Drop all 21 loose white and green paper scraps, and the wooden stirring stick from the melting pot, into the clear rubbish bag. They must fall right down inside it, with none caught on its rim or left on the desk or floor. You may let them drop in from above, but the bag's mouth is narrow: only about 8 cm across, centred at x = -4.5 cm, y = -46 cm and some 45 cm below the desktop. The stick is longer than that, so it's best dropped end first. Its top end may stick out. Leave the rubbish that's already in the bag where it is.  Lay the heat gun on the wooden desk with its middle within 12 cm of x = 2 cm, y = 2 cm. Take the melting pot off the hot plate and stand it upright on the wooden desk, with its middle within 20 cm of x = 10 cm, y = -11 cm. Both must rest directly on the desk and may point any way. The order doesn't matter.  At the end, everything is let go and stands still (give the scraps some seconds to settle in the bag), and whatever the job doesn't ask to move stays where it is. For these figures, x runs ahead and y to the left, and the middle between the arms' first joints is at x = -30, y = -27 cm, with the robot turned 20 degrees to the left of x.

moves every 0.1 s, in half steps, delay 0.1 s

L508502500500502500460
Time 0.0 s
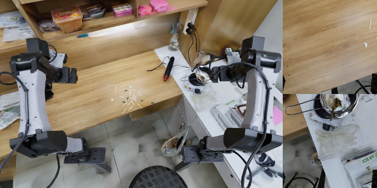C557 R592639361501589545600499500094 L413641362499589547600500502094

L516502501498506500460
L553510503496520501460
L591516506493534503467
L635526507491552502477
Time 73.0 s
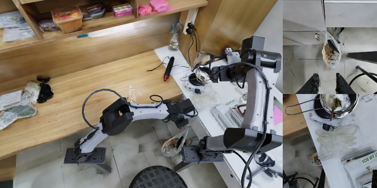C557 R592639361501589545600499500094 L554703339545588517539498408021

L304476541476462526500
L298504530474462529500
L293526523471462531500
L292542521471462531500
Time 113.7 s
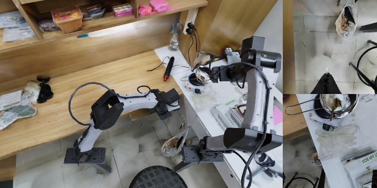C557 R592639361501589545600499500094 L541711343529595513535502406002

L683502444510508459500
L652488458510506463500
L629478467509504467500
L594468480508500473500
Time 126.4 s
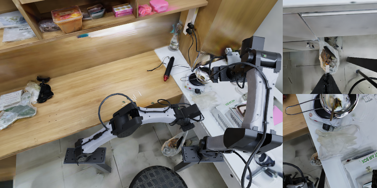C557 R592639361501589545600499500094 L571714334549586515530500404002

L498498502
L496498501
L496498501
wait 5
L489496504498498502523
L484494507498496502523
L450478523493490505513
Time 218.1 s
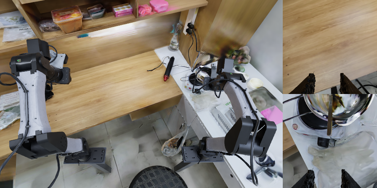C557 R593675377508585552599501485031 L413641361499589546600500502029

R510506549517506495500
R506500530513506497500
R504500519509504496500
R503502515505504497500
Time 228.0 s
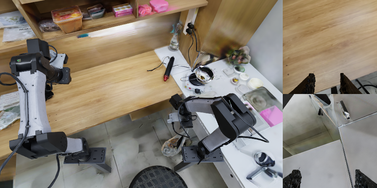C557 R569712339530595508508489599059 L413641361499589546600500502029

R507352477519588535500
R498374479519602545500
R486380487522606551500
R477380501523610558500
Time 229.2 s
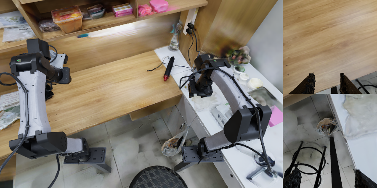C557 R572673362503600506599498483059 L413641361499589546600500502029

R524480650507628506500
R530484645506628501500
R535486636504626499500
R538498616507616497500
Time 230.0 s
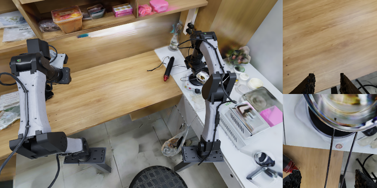C557 R576677402507600505538502408059 L413641361499589546600500502029

R524514495495522497500
R520500492496514497500
R520498492498510498500
R520496492498508498500
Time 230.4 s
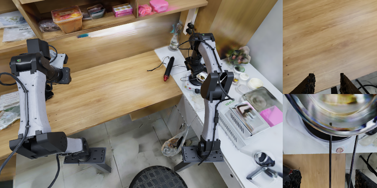C557 R577679402508600503532500405059 L413641361499589546600500502029

R520496494498506498500
R519494496
R519494496
R517494495
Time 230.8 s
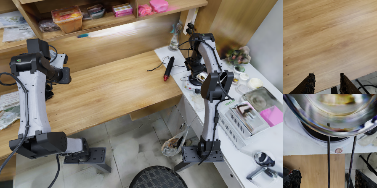C557 R577680402508600502531499405059 L413641361499589546600500502029

R511494494
R505494495
R499494496
R499494496
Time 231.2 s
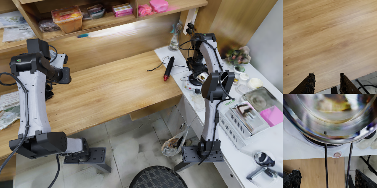C557 R579679402509600502529500404059 L413641361499589546600500502029

R499494496
R499494496
R499494496
R499494496
R499494496
R499494496
R499496496
R499494496
R499496496
R499496496
R499496494
R499496494
R499496494
R499496494
R502502490498498500509
R503508484498498500509
R506532483498498500505
R506552489
R505562513508496502500
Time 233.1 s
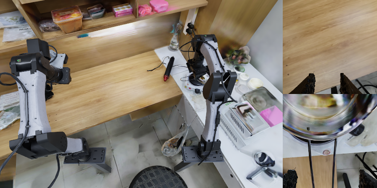C557 R580681393510599493529491405068 L413641361499589546600500502029

R503562546520496502500
R502546570528496502500
R503532574532498502500
R501520574532498502500
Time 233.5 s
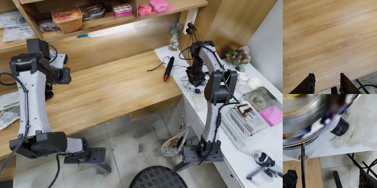C557 R580687390510599489529486405068 L413641361499589546600500502029

R502520568530498502500
R503516566528498502500
R501516566528498502500
R503514564528498502500
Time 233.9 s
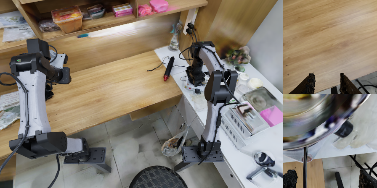C557 R580688391510599490529487405068 L413641361499589546600500502029

R501514564528498502500
R502512562526498501500
R500508559524498501500
R499504553522498502500
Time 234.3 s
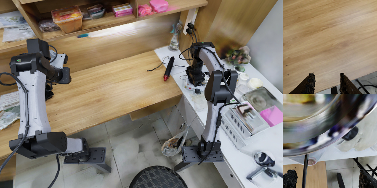C557 R580689393510599493530491405068 L413641361499589546600500502029

R499504547520500502500
R498504538516500501500
R498504528512500500500
R496504518508500502500
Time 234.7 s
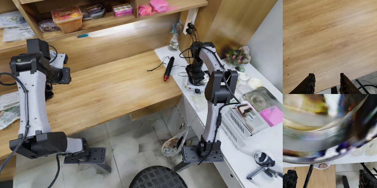C557 R580689397509600500530497405068 L413641361499589546600500502029

R498504510
R498504502
R498504498
R499504496
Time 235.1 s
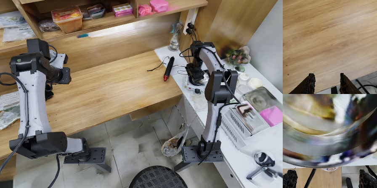C557 R580689399509600503530500405068 L413641361499589546600500502029

R497502495
R499502496
R499502496
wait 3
R498500498498500500460
R498500498498500500460
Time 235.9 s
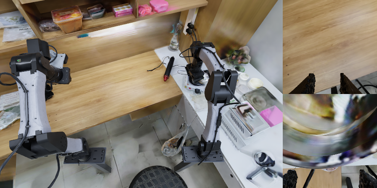C557 R580690399509600503530500405049 L413641361499589546600500502029

R500500498498500500460
R500500498498500500471
R500500498498500500482
hold
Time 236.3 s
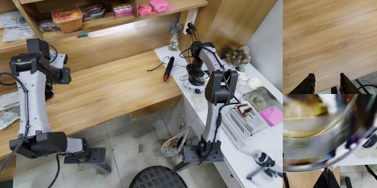C557 R580690398508600502531499405002 L413641361499589546600500502029

hold
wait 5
R500498502500500498517
R500496502500500498517
R502488500500500500512
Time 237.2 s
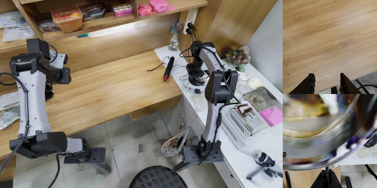C557 R580689399508600503531500405017 L413641361499589546600500502029

R503484496
R502472492
R500464490494500499500
R499466496492500498500
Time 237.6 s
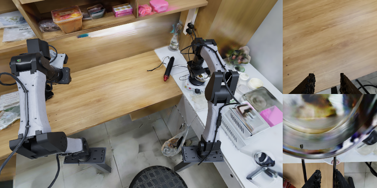C557 R580682401508599507531504405017 L413641361499589546600500502029

R496472501488500498500
R496490499490500498500
R497504493492502498500
R500514482490502498500
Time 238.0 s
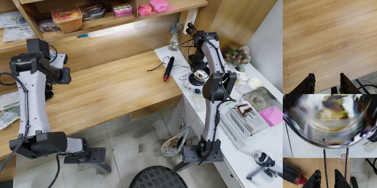C557 R580677404508599508531505405017 L413641361499589546600500502029

R499514485492502498500
R498514487492502498500
R500514488492502498500
R500514488492502498500
R500514490494500499500
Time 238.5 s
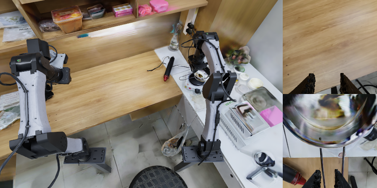C557 R580677404508599507530505405017 L413641361499589546600500502029

R500512490494500499500
R500512492
R498504498
hold
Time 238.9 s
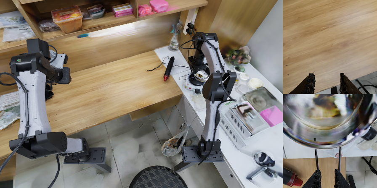C557 R580678402508600505530502405017 L413641361499589546600500502029

hold
hold
R498500500500500500540
R498502502500500500540
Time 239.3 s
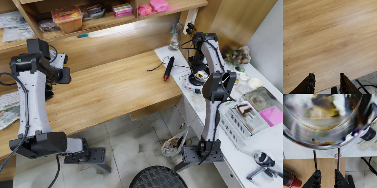C557 R580678402509600504530502405037 L413641361499589546600500502029

R494510501498498500529
R492520500496496499510
R492534500496496499505
R493546505496496499500
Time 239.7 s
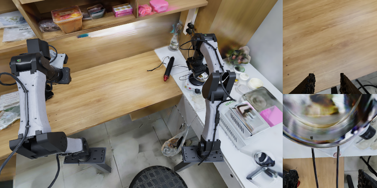C557 R579681401509600501531498405066 L413641361499589546600500502029

R496548511
R498540520508496500500
R499528524510496500500
R499508526514498501500
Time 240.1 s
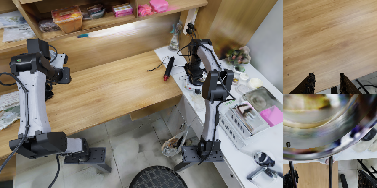C557 R578690398509599495531492405066 L413641361499589546600500502029

R498492528516498501500
R500490522514498501500
R498486520512498500500
R498484518512498500500
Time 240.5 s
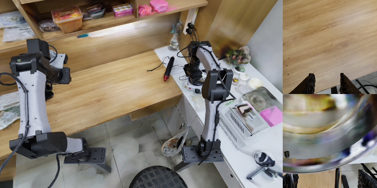C557 R578692400509599497531494405066 L413641361499589546600500502029

R498482518512498502500
R499482516510498502500
R500482510508498502500
R500482508508498502500
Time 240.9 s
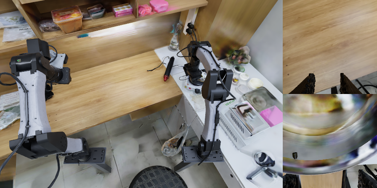C557 R578692401509600499531496405066 L413641361499589546600500502029

R501482506506498501500
R499486504
R500494502
hold
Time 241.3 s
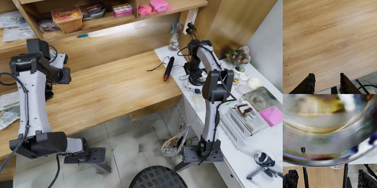C557 R578690402509600502532498405066 L413641361499589546600500502029

hold
hold
hold
R501504496
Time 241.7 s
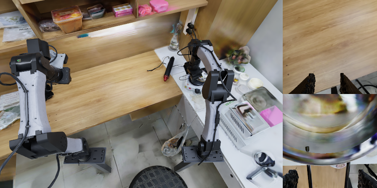C557 R578689402509600503533500405066 L413641361499589546600500502029

R501504496
R501504496
R501504496498500500460
R501504496498500500460
R501504496498500500460
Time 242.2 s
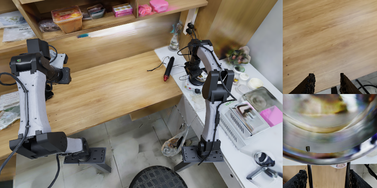C557 R578689402509600503533500405031 L413641361499589546600500502029

R501504496498500500469
R501504496498500500470
R501504496498500500470
R501504496
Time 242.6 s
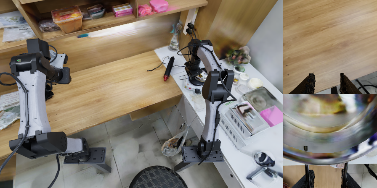C557 R578689402509600502533499406031 L413641361499589546600500502029

R501504496
R501504496
R501504496
R500504498
R501504496
R500504498
R500504498
R500504498
R500504498
R500504498
R500504498
R500504498
R500504498
R500504498
R500504498
R500504498
hold
R500500498
R500496498
R496480497
R495462495498498500490
R464448485498484502490
R434440482502472502490
R396456471504456503490
R371462461505446503490
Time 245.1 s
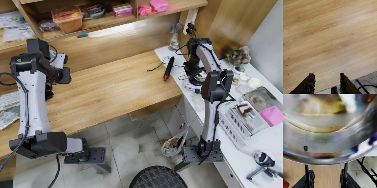C557 R572686398509600498542494409031 L413641361499589546600500502029

R364462458509442506490
R366454466514440509490
R368454475518442510490
R369458479520442510490
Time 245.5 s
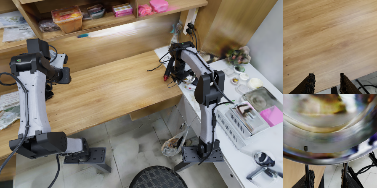C557 R550686388509599495568490428031 L413641361499589546600500502029

R366460477520442510490
R362462476520442512490
R362460476520442512490
R362460478518442514490
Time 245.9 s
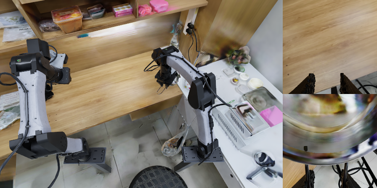C557 R530686379510600498587491452031 L413641361499589546600500502029

R359464481518442514490
R357474483516442513490
R383526482511452508490
R411570484505462503490
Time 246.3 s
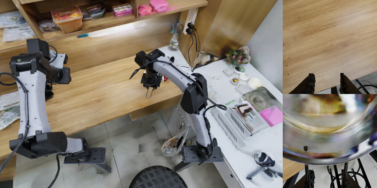C557 R511683375504600506597497477031 L413641361499589546600500502029

R447590499505478505490
R459594520511488508490
R463572533514496513490
R461550539517498516490
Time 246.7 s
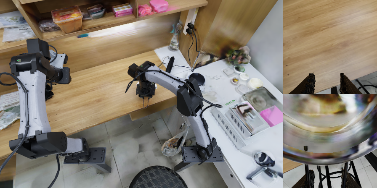C557 R508700368509600501599491490031 L413641361499589546600500502029

R461522543517500518490
R463510539515500515490
R467498534514500513490
R469498530512498513490
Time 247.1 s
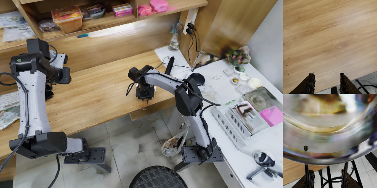C557 R506703370506600504599494490031 L413641361499589546600500502029

R472498527510498510490
R474498525510500510490
R477498522509500508490
R482494519507500507490
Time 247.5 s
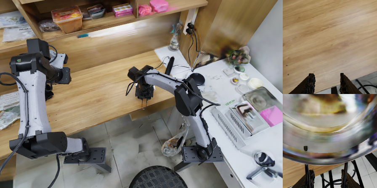C557 R505704371504600506599496490031 L413641361499589546600500502029

R487492514505500505490
R490490510505500505490
R493490507
R497494504
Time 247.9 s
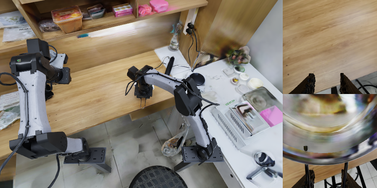C557 R503704373502600508600498490031 L413641361499589546600500502029

R498494500
R500494500
R500494500
R500494500
R500494500
R500494500
R500494500
R500494500
R500494500
R500496500
R500494500
R500496500
R500496500
R500496500
R500496500
R500502500
R500508500
R500510500
R500516498
